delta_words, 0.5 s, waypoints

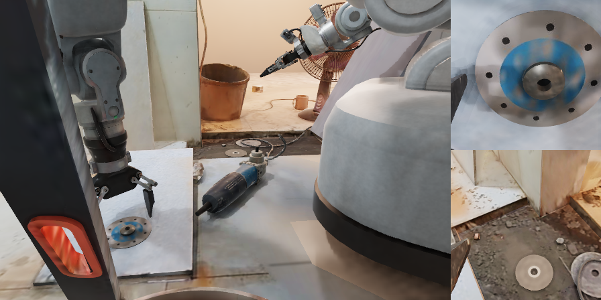R 128 88 955, -77 55 33, 38 -3 93, 101. L -190 327 456, 7 100 -1, 73 -4 69, 100. Camera 379, 0 34 94, 100 0 0

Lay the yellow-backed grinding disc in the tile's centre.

L right 1 up 30 near 1 open 1
